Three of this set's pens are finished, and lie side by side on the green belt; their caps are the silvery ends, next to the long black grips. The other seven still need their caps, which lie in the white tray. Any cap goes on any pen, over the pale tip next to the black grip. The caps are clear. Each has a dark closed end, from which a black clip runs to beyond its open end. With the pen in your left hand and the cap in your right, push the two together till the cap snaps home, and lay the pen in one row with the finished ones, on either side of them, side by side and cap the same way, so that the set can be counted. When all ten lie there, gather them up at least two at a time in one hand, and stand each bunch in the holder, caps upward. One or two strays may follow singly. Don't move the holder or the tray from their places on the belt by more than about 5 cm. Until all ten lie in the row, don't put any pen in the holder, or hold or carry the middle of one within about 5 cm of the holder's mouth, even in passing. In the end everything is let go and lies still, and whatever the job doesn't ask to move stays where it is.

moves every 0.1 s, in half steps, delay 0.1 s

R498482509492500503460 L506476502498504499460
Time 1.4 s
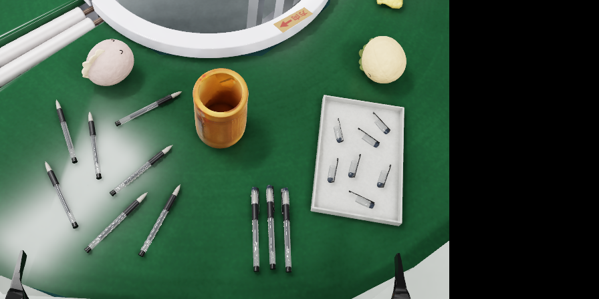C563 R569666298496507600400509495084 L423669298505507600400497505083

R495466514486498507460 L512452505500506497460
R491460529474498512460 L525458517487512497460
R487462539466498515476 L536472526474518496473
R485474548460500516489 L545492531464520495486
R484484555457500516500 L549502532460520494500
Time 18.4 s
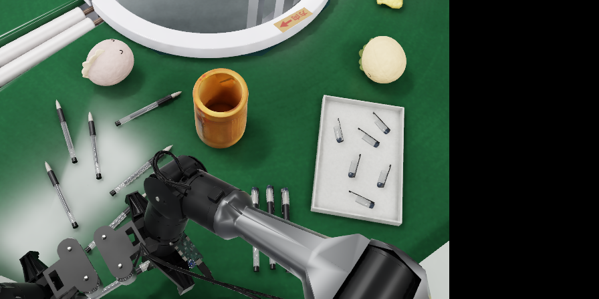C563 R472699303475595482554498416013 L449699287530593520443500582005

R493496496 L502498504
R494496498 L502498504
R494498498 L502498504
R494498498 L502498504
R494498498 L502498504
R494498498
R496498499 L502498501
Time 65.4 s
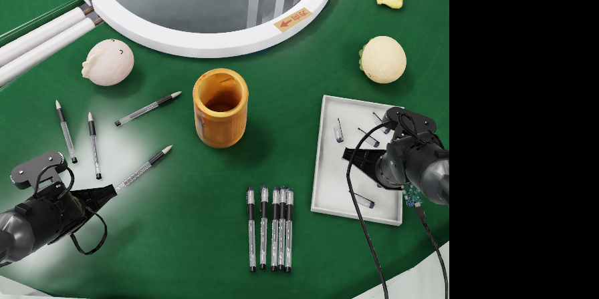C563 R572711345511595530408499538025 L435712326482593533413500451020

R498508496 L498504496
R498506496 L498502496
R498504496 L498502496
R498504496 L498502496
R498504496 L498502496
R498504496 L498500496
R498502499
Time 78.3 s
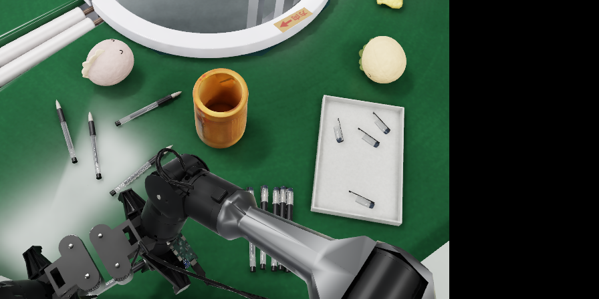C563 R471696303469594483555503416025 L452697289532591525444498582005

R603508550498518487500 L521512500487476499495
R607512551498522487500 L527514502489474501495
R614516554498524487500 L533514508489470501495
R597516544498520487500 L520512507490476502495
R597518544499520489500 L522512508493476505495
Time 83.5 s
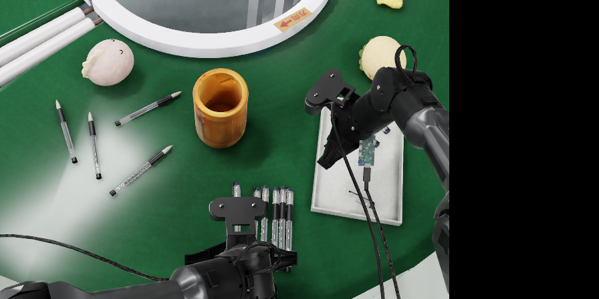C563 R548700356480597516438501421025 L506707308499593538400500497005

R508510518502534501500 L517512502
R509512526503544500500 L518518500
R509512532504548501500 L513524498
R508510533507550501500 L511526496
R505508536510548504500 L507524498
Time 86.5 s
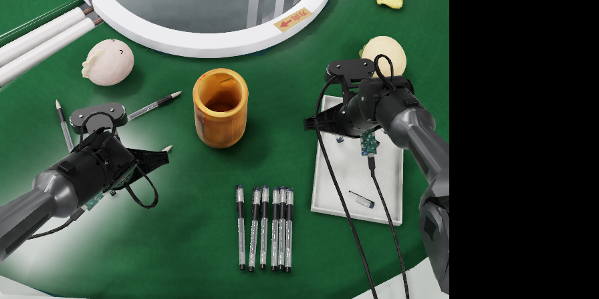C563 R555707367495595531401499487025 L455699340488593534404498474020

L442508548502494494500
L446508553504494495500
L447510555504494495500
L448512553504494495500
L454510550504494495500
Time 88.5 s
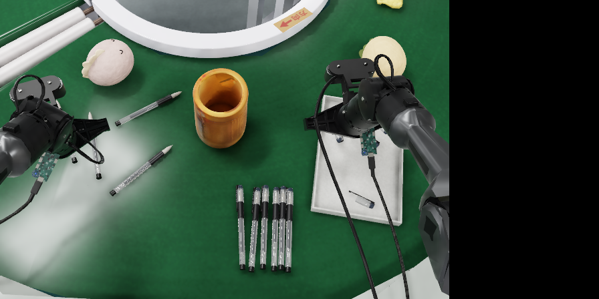C563 R555707367495595531401499487025 L430705355484593534407498464020

L512514508
L510514506
L510514506
L509512505
L506508502
L504504501
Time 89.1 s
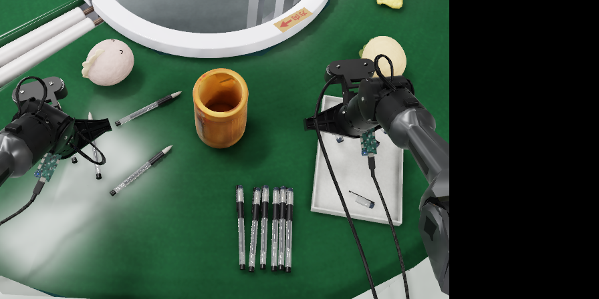C563 R555707367495595531401499487025 L431706356486593535407499464020

hold
hold
hold
R500510500 L501508498
R502516501 L501516498
R502520501 L503520500
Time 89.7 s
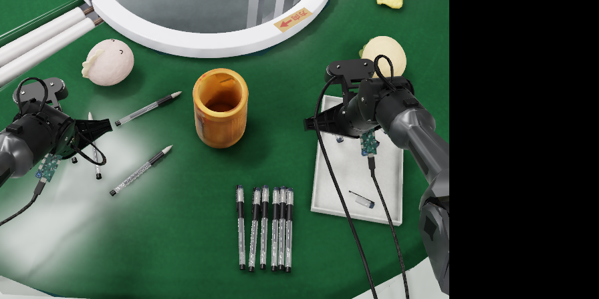C563 R555707367495595532401499487025 L431707356486593535407500464020

R500518500 L502514501
R500522500 L500512503
R500526500 L499512502
R500528500 L499514502
R501526498 L500512500
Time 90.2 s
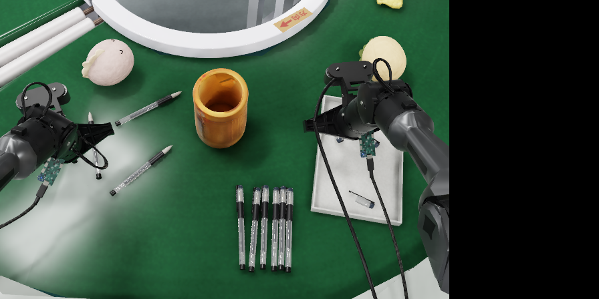C563 R555709367495594533401499488025 L432711356487593535407501463020

R500524497 L499508502
R500518497 L499504502
R498514499
R498512499
R500512500
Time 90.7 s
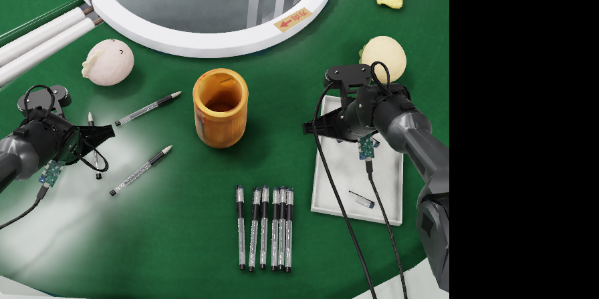C563 R555711367495594533401499487025 L432712356487593535407501463020

R501512498
R500510500
R500504500
hold
hold
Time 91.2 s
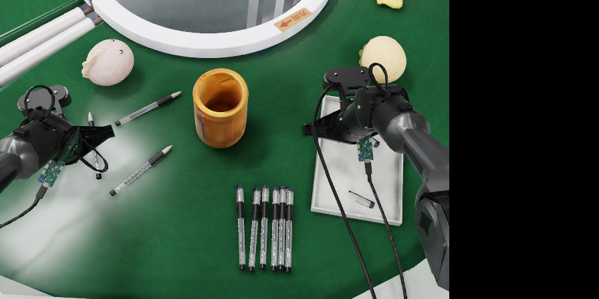C563 R555712367495595531401499487025 L431712356486593535407500464020

R500500500500500500475 L501500498498502499480
R500500500500500500475 L501500498498502499480
R500500500500500500488 L501500498498500499493
R500500500500500500488 L500500500500500500495
R500500500500500500488 L500500500500500500495
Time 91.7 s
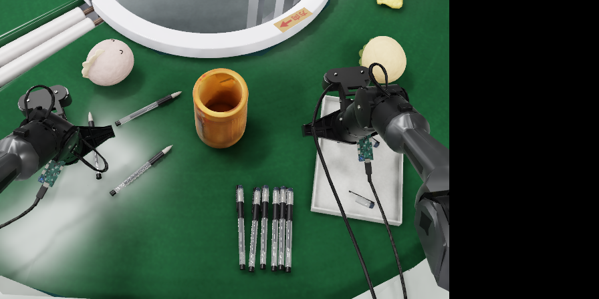C563 R555712367495595531401499487012 L431712356486593535407500464005

L500500500498500499495
hold
hold
hold
hold
hold
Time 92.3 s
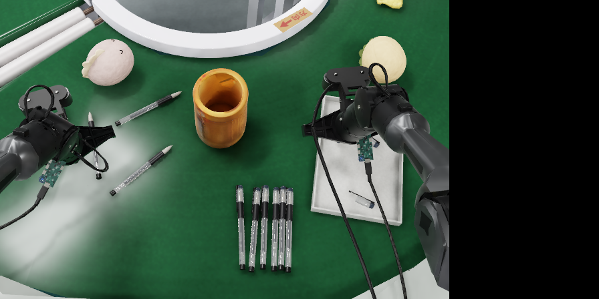C563 R555712367495595531401499487012 L432712356487593535406500465005

R500476500 L500476500
R500454500 L498452499
R486444485500492500490 L501444487502506501495
R474440472501482498490 L503438479503512503495
R457452455501470498490 L506450463505520504495
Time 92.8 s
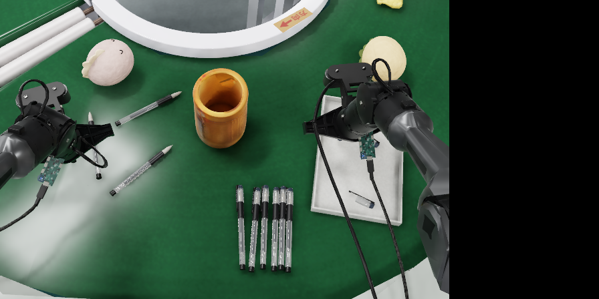C563 R554708366495595531401499486012 L432708355487593534406499466005

R443470437500460497490 L505468446502526504495
R455486448497470497490 L507484456502520504495
R452492448498468499490 L511488460503524503495
R447494446498464499490 L515488455504526501495
R460494457500470500490 L513490466504522501495
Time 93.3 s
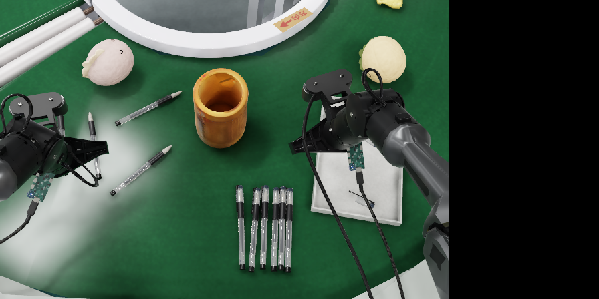C563 R545702357490595530407501464012 L432703345490593534402497479005

R454496455500468500490 L515492465506524500495
R447496448500464500490 L516494458506528500495
R438496441499458502490 L516494448504534498495
R432496435499454502490 L517494444504534498495
R432498435499452502490 L518494446504534498495
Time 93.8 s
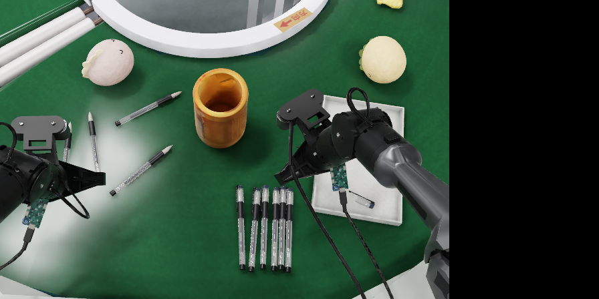C563 R535701347483595526419502441012 L433701334496593536400497498005

R433498437499452502490 L516496448504534498495
R435500438497454500490 L516498448503534497495
R435500438496454502490 L515500447504532495495
R435502435494454500490 L513502448504530495495
R434504432493454499490 L512502450504530495495
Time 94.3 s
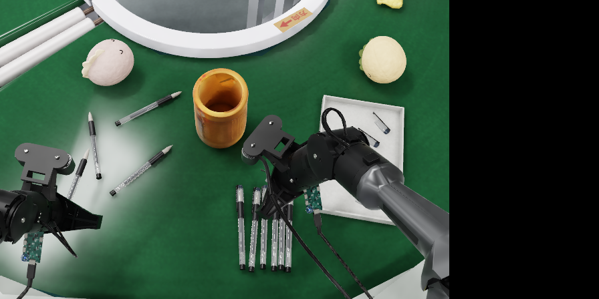C563 R521700336474594521443503418012 L436700321506593536403498522005

R437504432492454501490 L511502451501530496495
R437504432492452501490 L511504448501530496495
R437504435492452501490 L510506445500530497495
R436502436493452499490 L512508441497530497495
R435502441493454499490 L512508441497528497495
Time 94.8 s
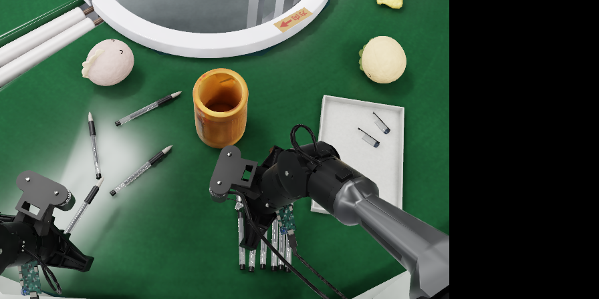C563 R508699325469594511473503404012 L438698310517592535410499545005

R434502442490454499490 L512510441494528498495
R434506445490454499490 L512512441494528498495
R435506444489452498490 L511512438494528498495
R435506446491452498490 L511512438494528498495
R437506448491452498490 L513512437494528498495
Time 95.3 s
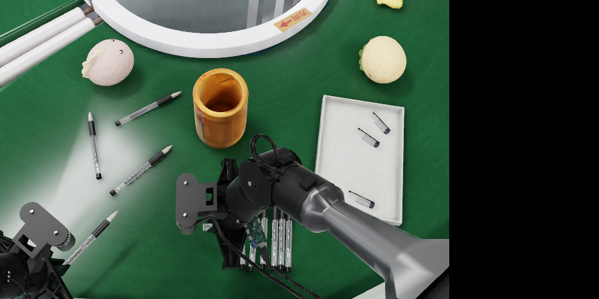C563 R495698316468595501506503400013 L439698298524592531423499564005

R438506449491452498490 L514514438493528499495
R443506453491456498490 L514514441491526498496
R459504462490468496490 L512514455491518498495
R466504465490472496490 L511514460491516498496
R469502468490474496490 L512514462491514498495
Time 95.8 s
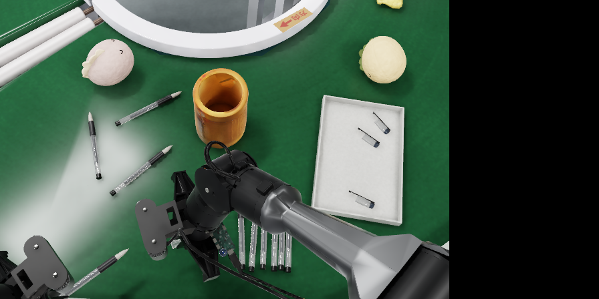C563 R483699311469595493534504406013 L440697288528592527437496578005

R478502473491478498490 L511514469490510496495
R483502474491482498490 L512514474490506496496
R486502477491484498490 L511512475490506496496
R485502474491488498490 L516512485490502496495
R487502473490492496490 L521514491488500495496
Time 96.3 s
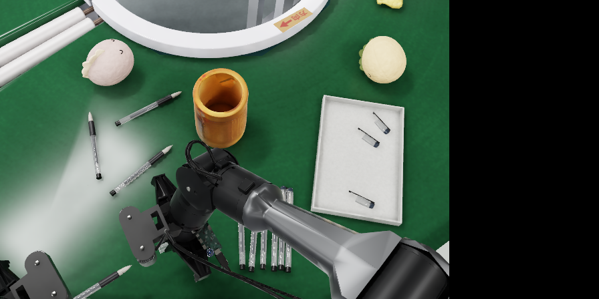C563 R478699309470595490545505411013 L441697284530592526444495582005

R493502475490496496490 L517514496488498495495
R493502475490498496490 L516514503490496496495
R491500474491498498490 L519514506490494496495
R494500476491498498490 L516512506490494496495
R494500479490498496490 L515512507490494496496
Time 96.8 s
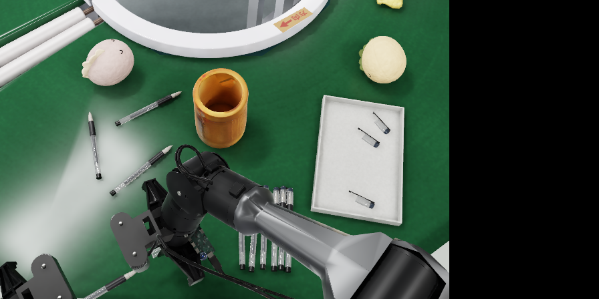C563 R476699308471595489547504412013 L443697283531591526446495584005

R494500479491500498490 L513512509491494498496
R499502480490500496490 L512510508491494498496
R502502483490500496490 L509508508491494498496
R502502483491500498490 L508508507491496498495
R502500483491500498490 L508508507493496499496
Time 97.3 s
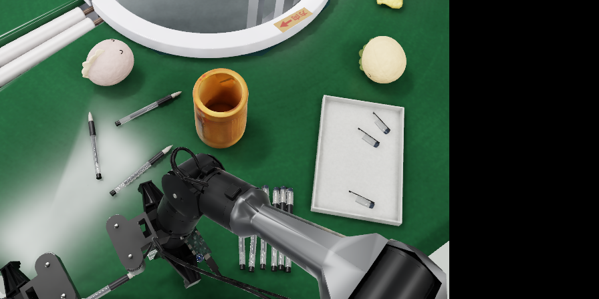C563 R475699307471595489547504412013 L444697283532592525445496584005

R502500483491500498490 L508510507493496499496
R503500484491500498490 L506506505494496498495
R502500489493500499490 L505504504
R498500493
R498500496
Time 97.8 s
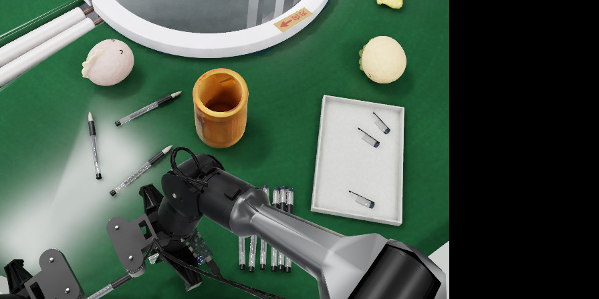C563 R475699305472595486547501412013 L445698284531592522444499583005

hold
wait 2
R498498499 L502500501
R497498497 L503502503
R495498496 L505502504
R495498496 L505500504
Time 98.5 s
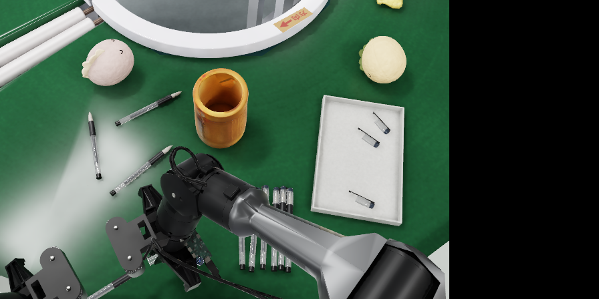C563 R475699305472595485547500412013 L445699285532592522444499583005

R494500498 L506500502
R496500499 L504500501
L504500501
R498500499
hold
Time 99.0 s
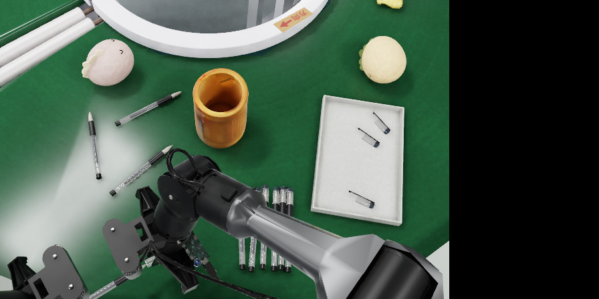C563 R474699304472595485547500412013 L446699285532592522444499583005

hold
R497500500 L503500500
L504500501
R496500499 L505500504
R494500495 L506500505
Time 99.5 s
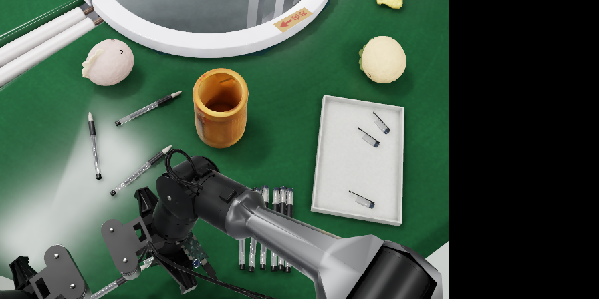C563 R473699304471595485547500412013 L447699285532592522444500583005

R491500495500494500490 L508500507
R488500495500488500490 L509498508
R488500495501484498490 L509498508
R488500495503484500490 L509498508
R490500496502488501490 L508498507
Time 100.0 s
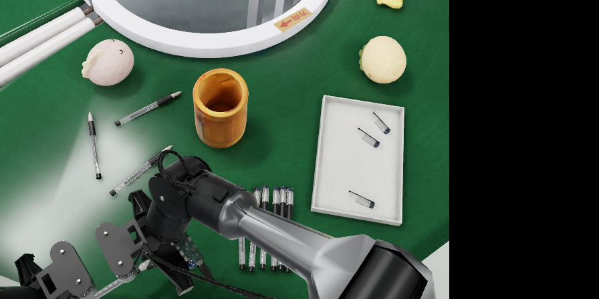C563 R472699303473595483551498414013 L448699286532592521443501582005

R487498497503492503490 L506496508
R491498498 L505496507
R491496498 L505496507
R491496498 L503496505
R489496498 L503494505
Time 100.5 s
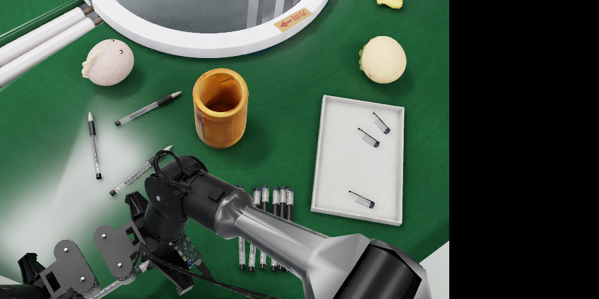C563 R472699303475595482554498416013 L449699287531593521442501582005

R491496498 L502494507
R493496496 L502494507
R493496496 L503494505
R493496496 L503496505
R494496498 L503496505
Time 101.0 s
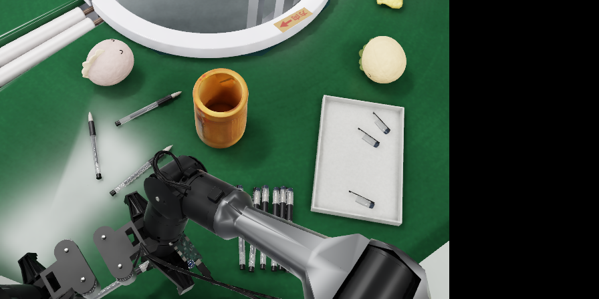C563 R472700302475595482555499416013 L449699287531593521443501582005

R494496498 L503496505
R494496498 L502496504
R494496498 L502496504
R496496499 L502496504
R496496499 L502498504
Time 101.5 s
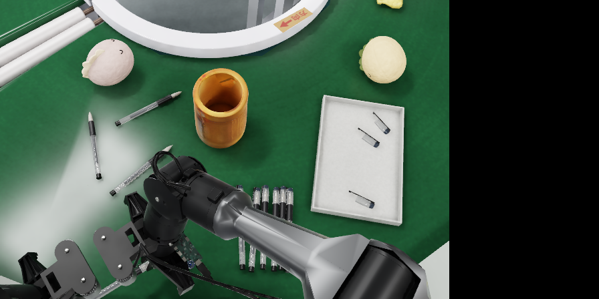C563 R472700302475595482555499416013 L449699287531593521444500583005

R496498499 L502498504
R496498499 L502498504
R496498499 L502498504
R496498499 L503498503
R496498499 L503498503
R496498499 L503498503
R496498499 L502498501
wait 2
R500498500499502502514 L500498500
R503498503499502502514 L496500499
R515488510499500502511 L497500497
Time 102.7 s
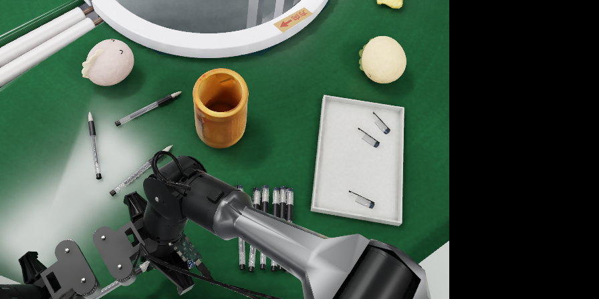C563 R470699302474595482555500417019 L450699288532592523444499583005

R541484525 L491510486493498502496
R577486546501506493500 L490514484488496505496
R599490557499512492500 L491514486488492505496
R597500547498512490500 L491514486486492507496
R601512545496512489500 L492516488485490508496
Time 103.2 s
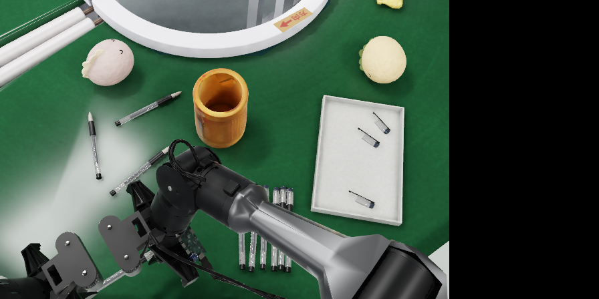C563 R474694306468594485554504416025 L451696290534591526443498582005

R605518544495514488500 L494516492482488508496
R615520547495516488500 L495516493482484508496
R595520537495514488500 L492516491485488508496
R593522536496514489500 L495514493484486510496
R599524538495516490500 L500512500484482510496
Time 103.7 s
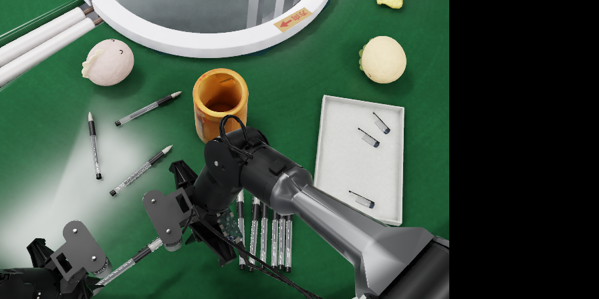C563 R487693313468594487547503412025 L454696292532592523437502578005

R612526545494518489500 L502510504482478511496
R617526546494520489500 L503510505484476510496
R618526544494520489500 L505510507485474511496
R616526540494520489500 L506510505487474512496
R616526540492520491500 L508508507489474512496
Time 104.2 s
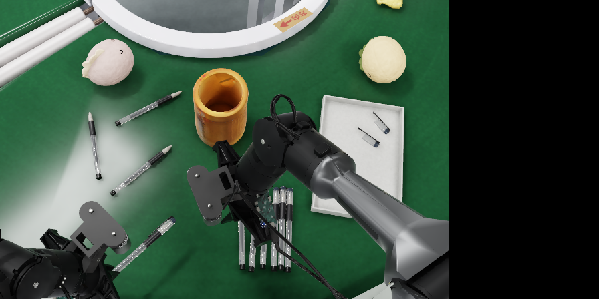C563 R502693322467594491537504407025 L459695297527594522427506568005

R616526537492522491500 L508508507491474513496
R616528534491522489500 L506508508493474515496
R616528534489522491500 L508506509493474515496
R616528534489522491500 L508506509494474516496
R616530532489522491500 L508506509497474516496
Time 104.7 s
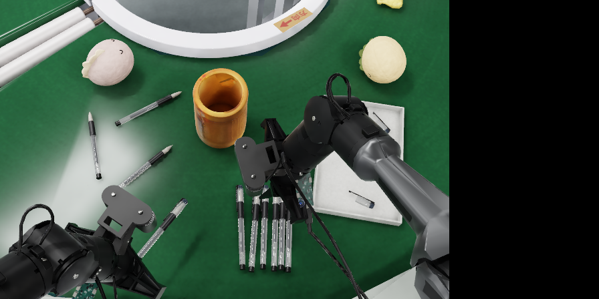C563 R517693333466594497523506403025 L468694301522595523417506555005

R614530530488524492500 L508506509497472516496
R614532530487524491500 L506504511498472517496
R611532531485524493500 L506504511498472517496
R610532532487526494500 L508504509501472517496
R610532529485528493500 L509506511501472517496
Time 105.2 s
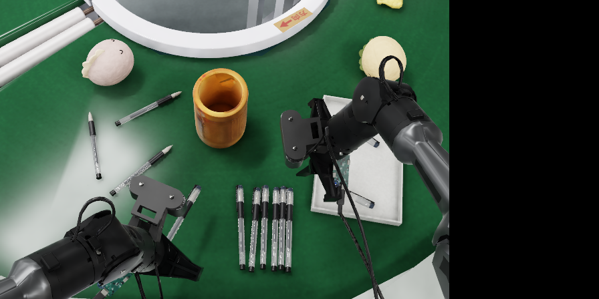C563 R534694343466594504507507400025 L478694305515596525408504540005

R610530526484528494500 L509504511504472517496
R608530528484530494500 L511506512505472515496
R611530528484534494500 L514508512505470515496
R607530524484534494500 L511508512507472514496
R605530525484536497500 L512510511509472514496
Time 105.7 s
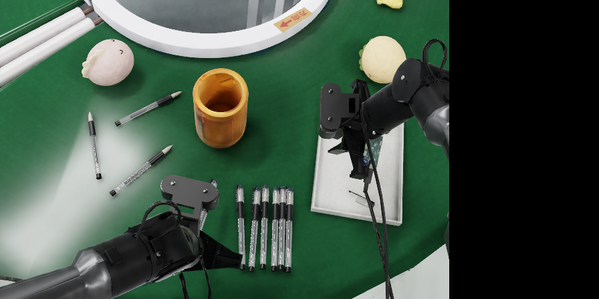C563 R548695354467594510488507401025 L489697307509596527403503523005

R602528523484538497500 L511510509511472512496
R590528515484534497500 L502506510511476512496
R581526510484532497500 L494504510511478512496
R574524506484530497500 L488500511512482511496
R572524502484530497500 L484496512512484511496
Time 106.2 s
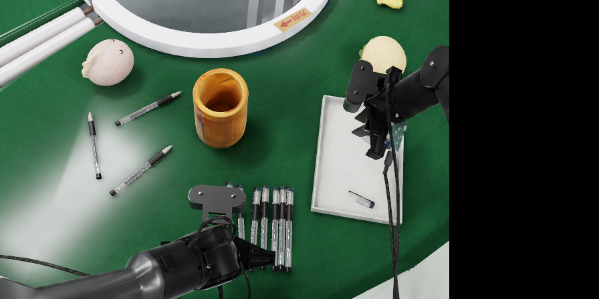C563 R560697363469594516467506406025 L500703307506595530400503509005

R566524497487526497500 L478492513512486511496
R562524493487524497500 L478488513512488511496
R556522493487522497500 L475486513512490511496
R553520493487520497500 L475486513512490511496
R555520492488520495500 L474484515514492512496
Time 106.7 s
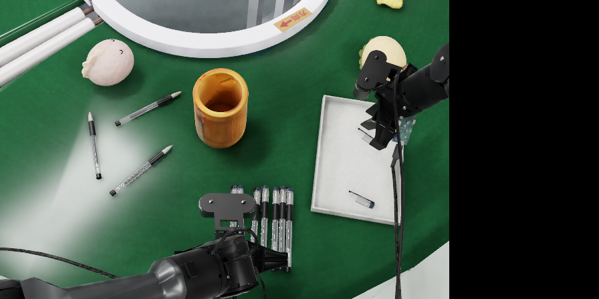C563 R565698367470594519454503411025 L504706306504595531400504502005

R553520488488516495500 L470480516514492512496
R553520488488516495500 L470480516512494511496
R553518491490518496500 L470480516513492509496
R549518487490516496500 L467478516512494511496
R546518484490512494500 L466474515512496511496
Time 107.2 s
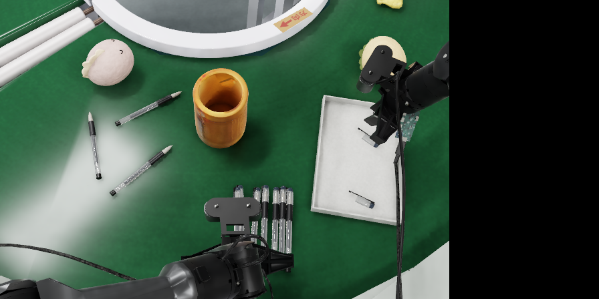C563 R567698369471594520448502415025 L506708306504594533400504499005

R544518483491508495500 L464472517512496511496
R544518483491506495500 L461472517512496511496
R541518483491506495500 L461472517512496511496
R541518483491506495500 L461472517511498512496
R534514485491504495500 L464474514509498511496
